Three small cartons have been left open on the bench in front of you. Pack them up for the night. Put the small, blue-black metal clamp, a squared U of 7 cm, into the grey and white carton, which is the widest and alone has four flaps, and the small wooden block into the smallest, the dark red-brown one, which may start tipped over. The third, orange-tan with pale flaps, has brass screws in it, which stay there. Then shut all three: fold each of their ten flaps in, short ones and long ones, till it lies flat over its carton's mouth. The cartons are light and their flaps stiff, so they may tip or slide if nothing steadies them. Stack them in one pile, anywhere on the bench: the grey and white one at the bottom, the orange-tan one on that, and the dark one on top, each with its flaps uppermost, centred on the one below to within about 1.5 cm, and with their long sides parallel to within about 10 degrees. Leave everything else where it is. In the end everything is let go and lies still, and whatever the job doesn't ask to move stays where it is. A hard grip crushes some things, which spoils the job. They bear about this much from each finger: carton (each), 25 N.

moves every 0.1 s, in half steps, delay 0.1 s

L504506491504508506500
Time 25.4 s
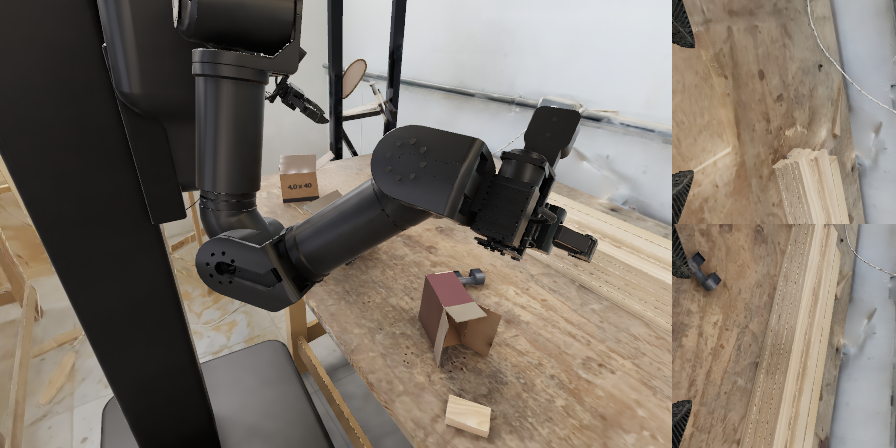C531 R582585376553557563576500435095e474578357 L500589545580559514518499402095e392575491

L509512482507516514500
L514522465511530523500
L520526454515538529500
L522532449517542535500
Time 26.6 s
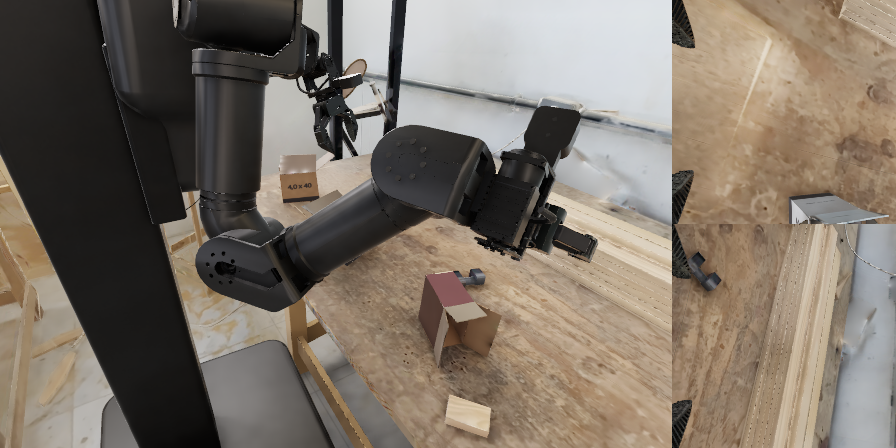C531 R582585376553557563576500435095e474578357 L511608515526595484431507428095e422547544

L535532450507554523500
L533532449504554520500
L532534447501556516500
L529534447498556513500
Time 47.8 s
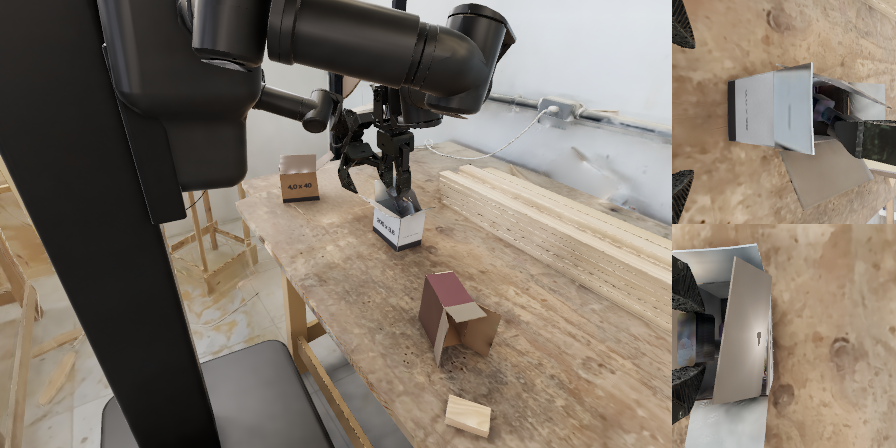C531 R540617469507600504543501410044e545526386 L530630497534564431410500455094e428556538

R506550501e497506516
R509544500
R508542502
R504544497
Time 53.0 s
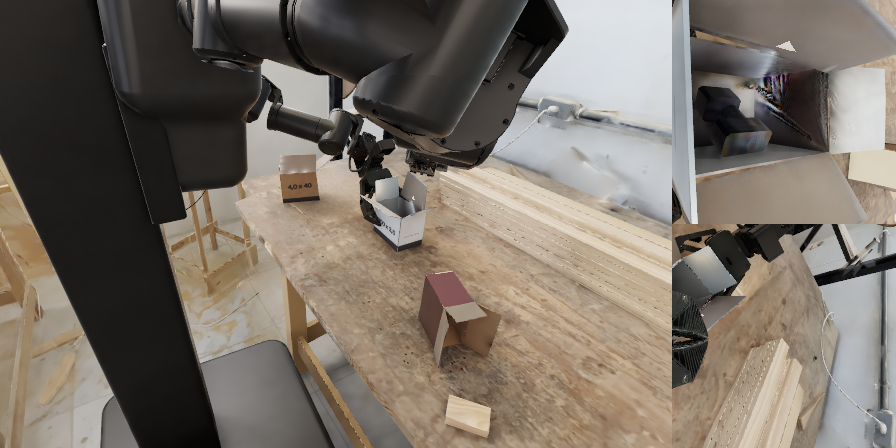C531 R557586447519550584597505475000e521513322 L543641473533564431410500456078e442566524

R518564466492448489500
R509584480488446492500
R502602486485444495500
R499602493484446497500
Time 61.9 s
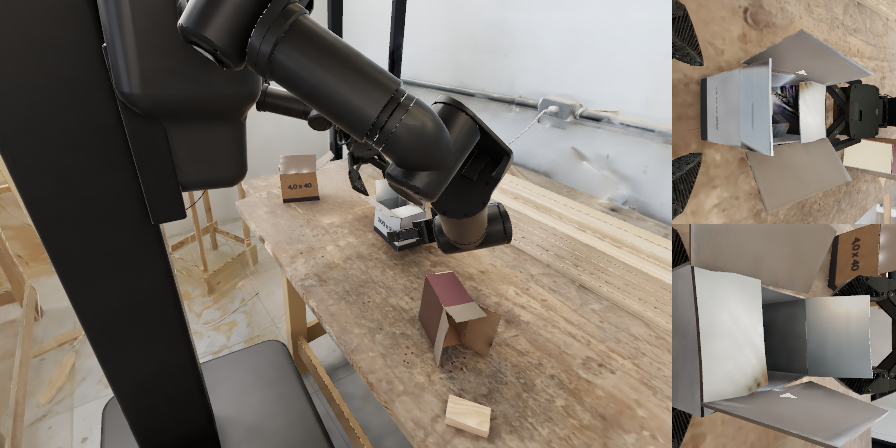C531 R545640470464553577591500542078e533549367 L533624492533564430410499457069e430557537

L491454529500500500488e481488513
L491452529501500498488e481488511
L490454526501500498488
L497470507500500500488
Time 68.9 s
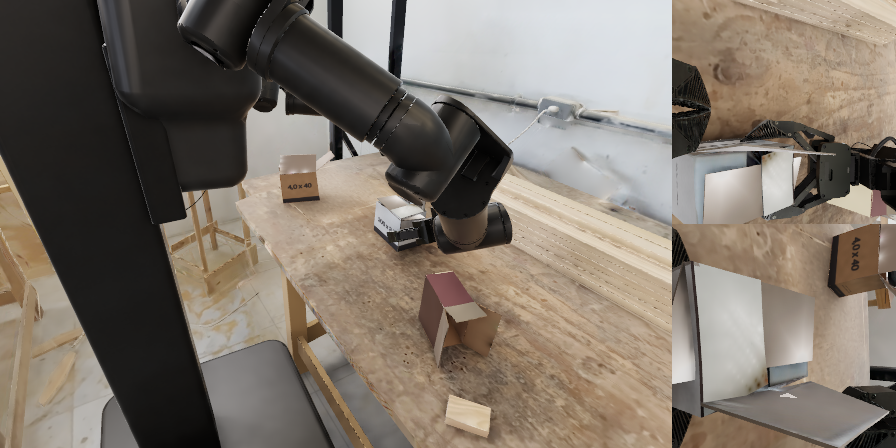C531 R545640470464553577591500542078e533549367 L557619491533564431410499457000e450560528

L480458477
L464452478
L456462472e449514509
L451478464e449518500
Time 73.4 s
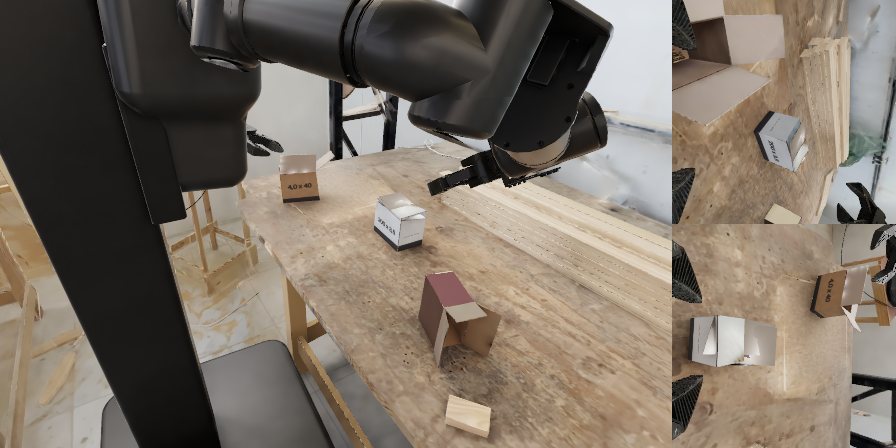C531 R559592442465563569588498547059e532517334 L458613524588541476482481403094e354534493

R501498503494512504488 L418588514524450516500e494504382
R499500497497504501488 L424582515522452515500
R504498497500502500488 L444562511516466512500
R504498497500500500488 L462542506512476508500
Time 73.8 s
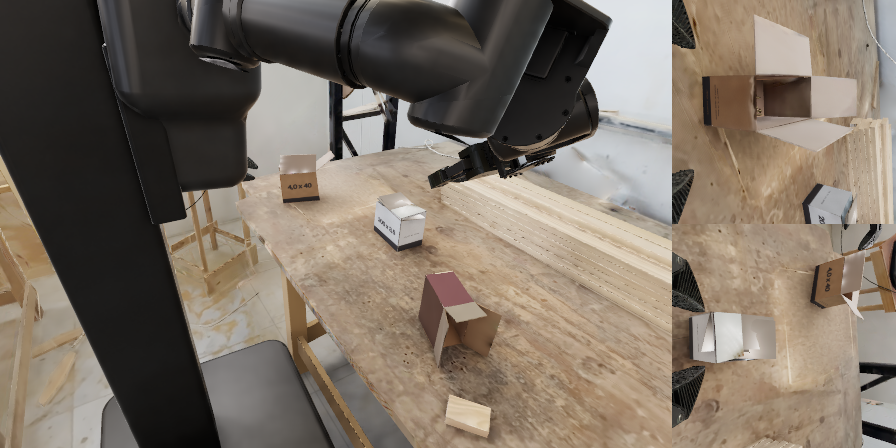C531 R559592442467564569590500543044e532517333 L442630527584553511515496401094e353534474

R504498497500500500488 L486516507508488502500e498494504
R504498497501502498488 L496504503e493490519
R503498499501502498488
R501500498500500500488
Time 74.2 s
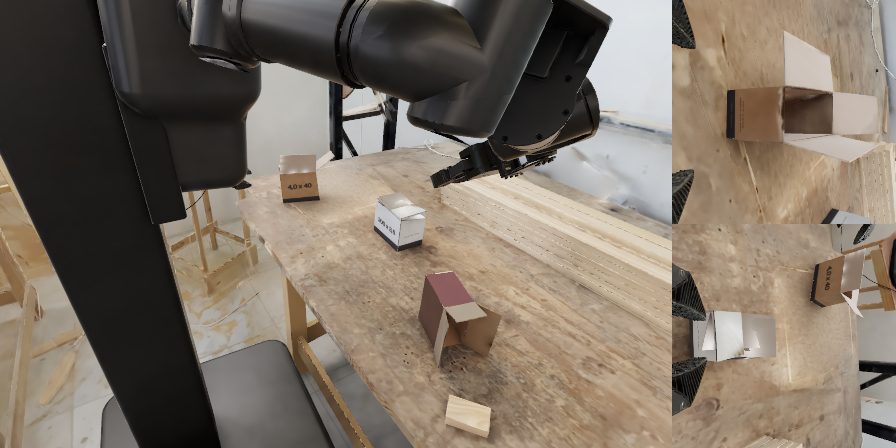C531 R559592442468564569591500542030e532516333 L440632528583553517520500402094e353534472

R500500500500500500488
R502500501500500500488
R499500502500500500488
R499500502500500500489
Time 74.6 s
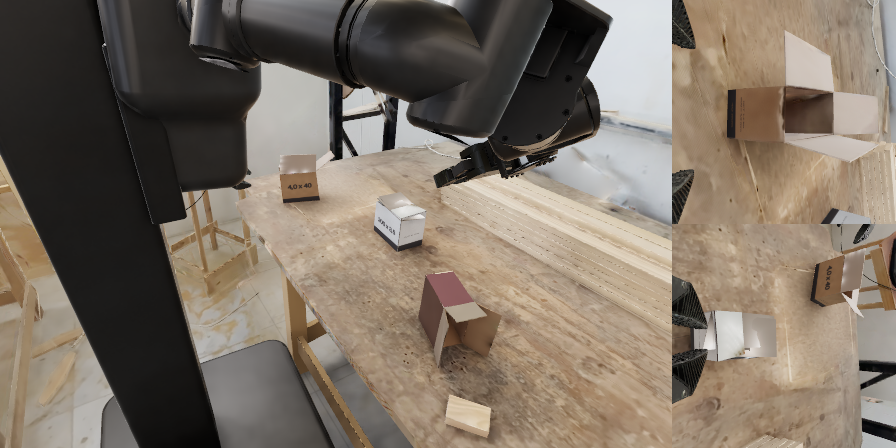C531 R559592442468564569591500542015e531516333 L440632528583553517520500402094e353534472

R499500502500500500491
R499500502500500500493
R500500500500500500495
hold
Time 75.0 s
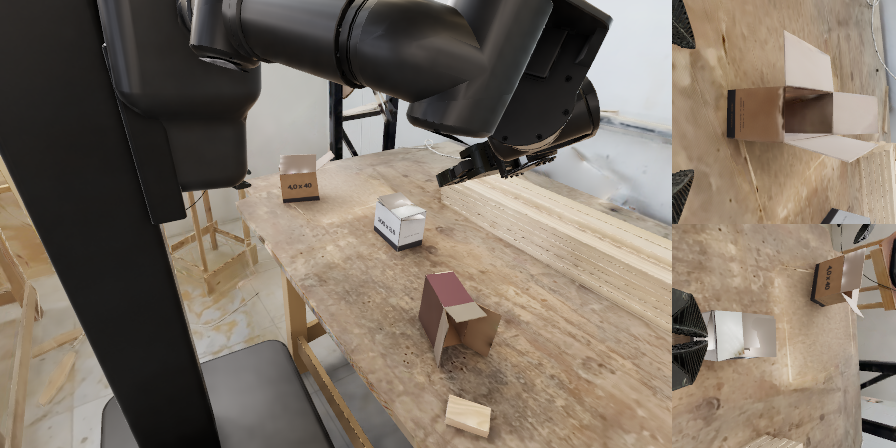C531 R559592442468564569591500542000e532516333 L440632528583553517520500402094e353534472

hold
hold
L521508503
L541514506
L570522506e510528540
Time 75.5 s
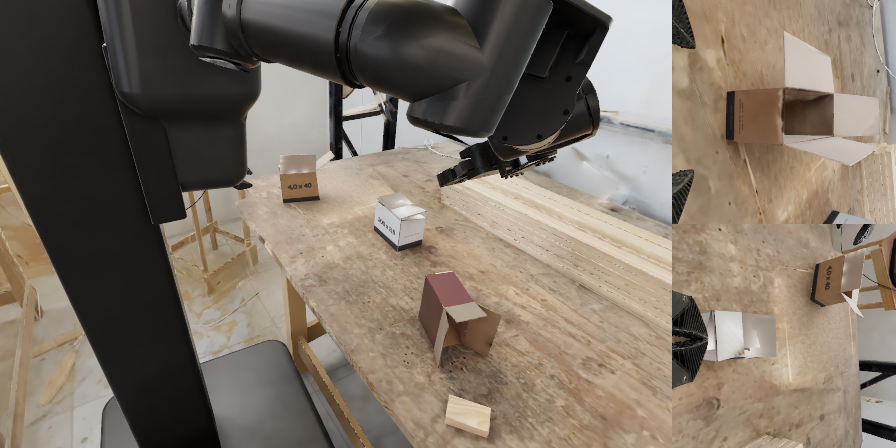C531 R559592442468564569591500542000e532516333 L444634529583553517521500402094e354537475

L582526510e515536549
L582524505
L574518506
L565514507
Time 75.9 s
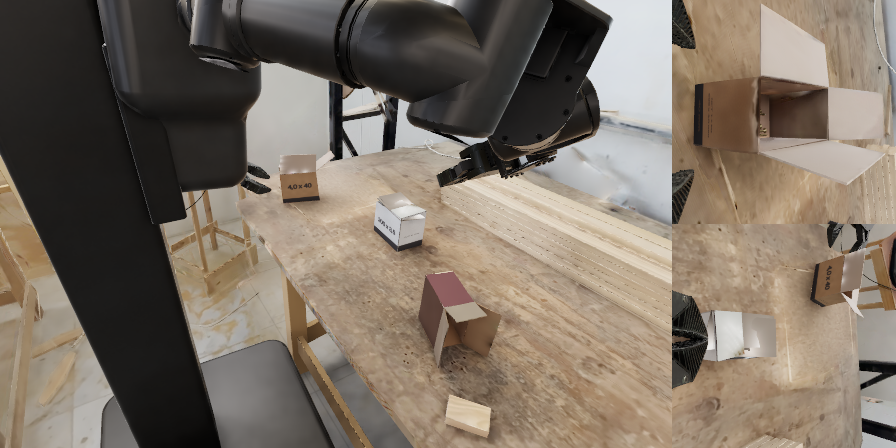C531 R559592442468564569591500542000e532516333 L458638531583553517521500402094e357543481

L560510508
L549508508
L546506506
L528504502
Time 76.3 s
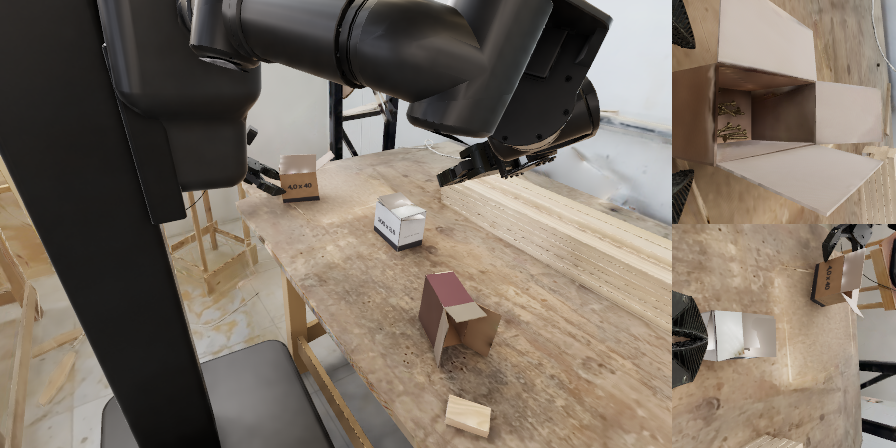C531 R559592442468564569591500542000e532516333 L468640533583553517521500402094e360549484

L513500500
hold
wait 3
L501502498499500502494
L501502498499500502494
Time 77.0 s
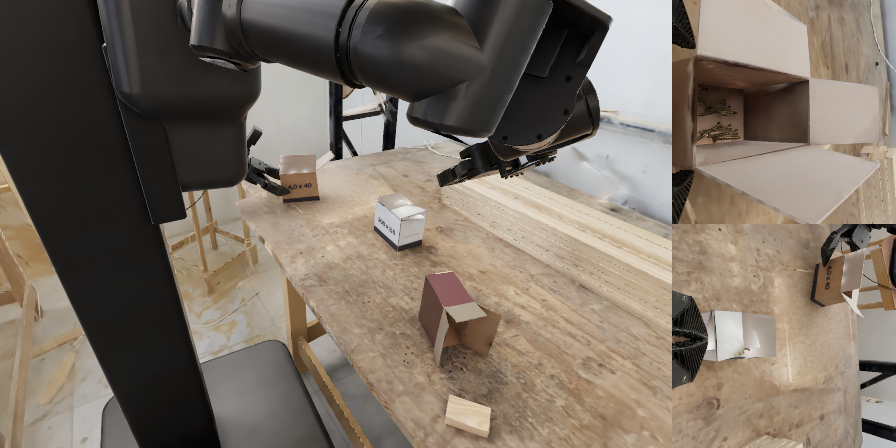C531 R559592442468564569591500542000e532516333 L469640533583553517520500402094e361550484

L500500500500500500494
L498502499500500500488
L498502499500500500488
L498500499500500500488
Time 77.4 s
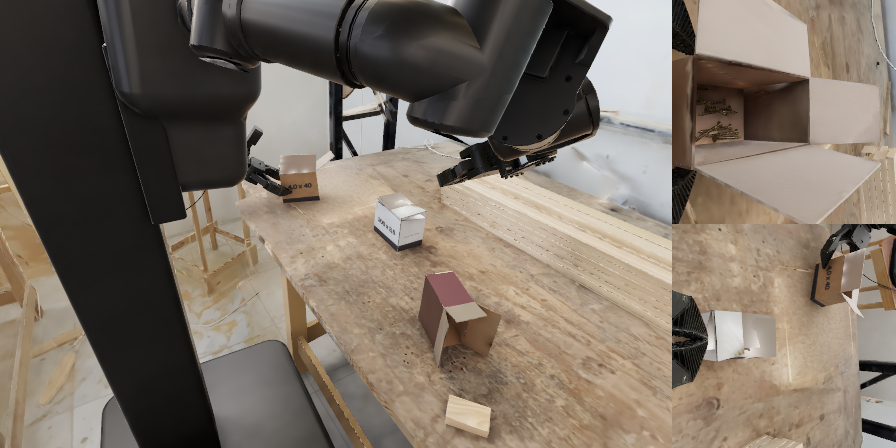C531 R559592442468564569591500542000e532516333 L469640533583553517520500402082e361550485

L498500499500500500488
L500500500500500500488
L500500500500500500488
L500500500500500500488
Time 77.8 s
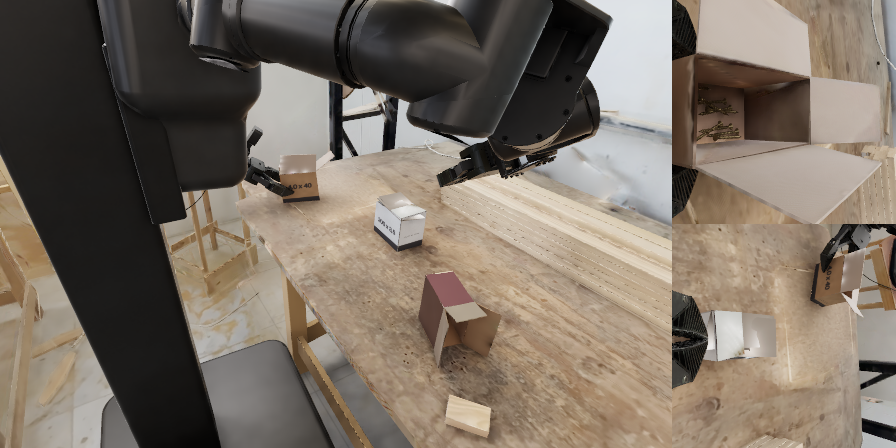C531 R559592442468564569591500542000e532516333 L469640533583553517520500402067e361550485

L500500500500500500488
L500500500500500500488
L500500500500500500494
L500500500500500500494
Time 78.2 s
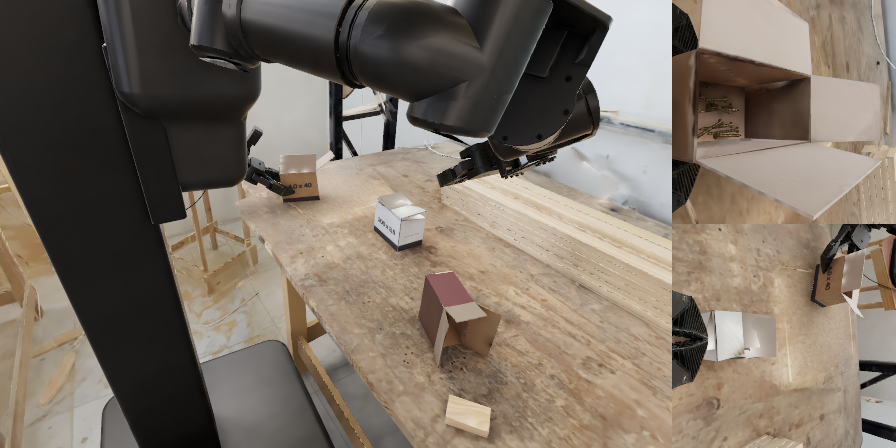C531 R559592442468564569591500542000e532516333 L469640533583553517520500402065e360549484

L500478500500500500494
L500456500500500500504
L501446503
L501450503
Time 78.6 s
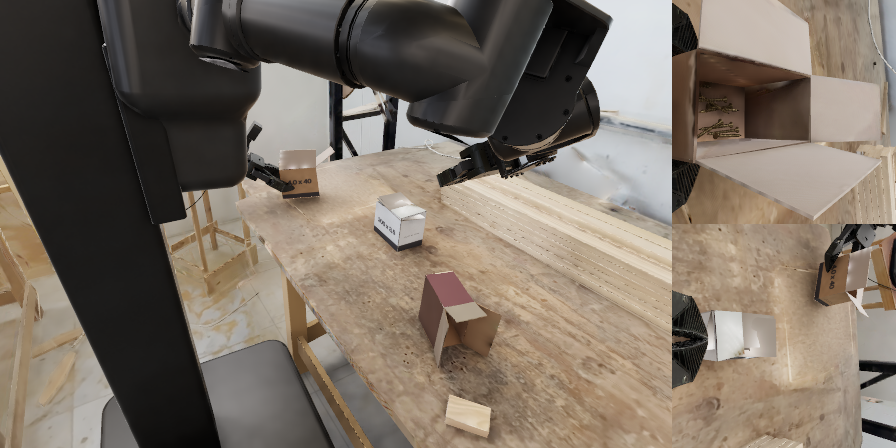C531 R559592442468564569591500542000e532516333 L469634533583553517520500402065e359547484

L499470502
L501486503
hold
L501496503
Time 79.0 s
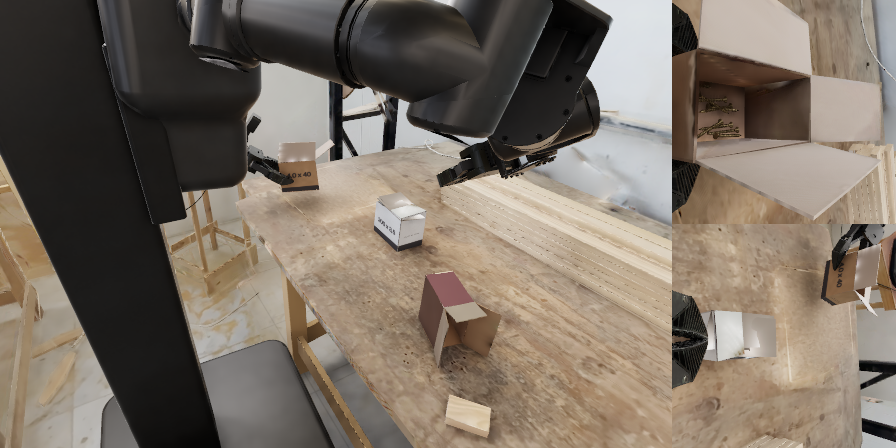C531 R559592442468564569591500542000e532516333 L469631533583553517520500402065e357544485

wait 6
L522490495500506500500
L542480491500512500500
L576458485501520498500
L595450481501526498500
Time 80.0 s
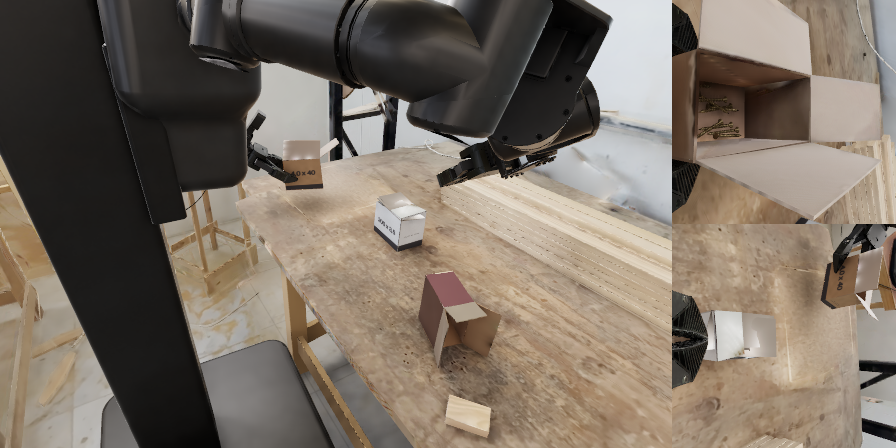C531 R559592442468564569591500542000e532516333 L476627531583554511513499401065e359545491

L615438477502532496500
L618436474501532498500
L620436466501536498500
L620438462502538496500e577540590
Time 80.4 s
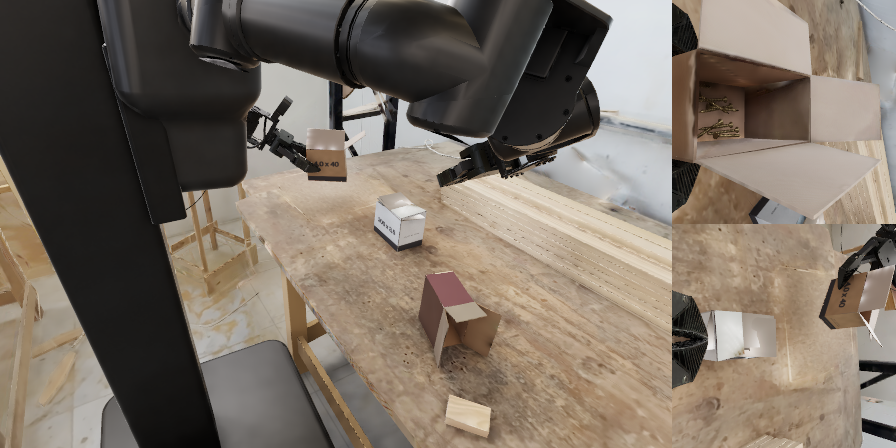C531 R559592442468564569591500542000e532516333 L498616525584554491490499401065e368550507

L620446457502540496500e592540590
L621448451500542496500
L613452443501546498500
L610456435503548499500
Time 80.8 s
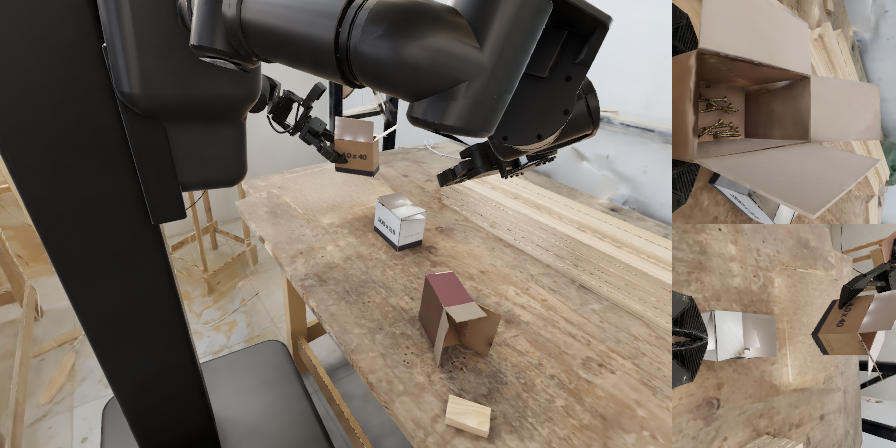C531 R559592442468564569591500542000e532516333 L520607514577553466461498408065e387556524

L601458422502552496500
L593462411502554496500
L577476397501554498500
L565486387501556498500
